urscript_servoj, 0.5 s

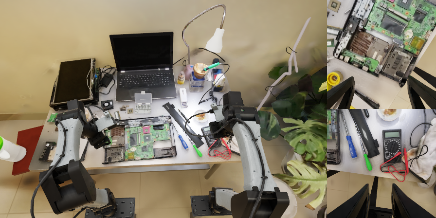R joints -4 75 76 -77 -3 -14, 253 -237 208, 24 4 -97, 19 -98 1, 34. L joints 17 85 69 -66 19 75, 283 262 144, 21 -28 -94, -85 -53 -4, 77. Camera -84 4 904, 56 -2 -83, -3 -100 0
servoj([-0.0642, 1.3061, 1.3247, -1.3467, -0.0567, -0.2450]) # right
rq_move(167) # right
servoj([0.3053, 1.4898, 1.1998, -1.1540, 0.3320, 1.3022]) # left
rq_move(54) # left

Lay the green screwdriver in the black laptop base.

servoj([0.0683, 1.3689, 1.1332, -1.2283, -0.0126, -0.2764]) # right
rq_move(166) # right
servoj([0.6122, 1.5268, 1.3149, -1.2888, 0.4872, 1.5336]) # left
rq_move(53) # left
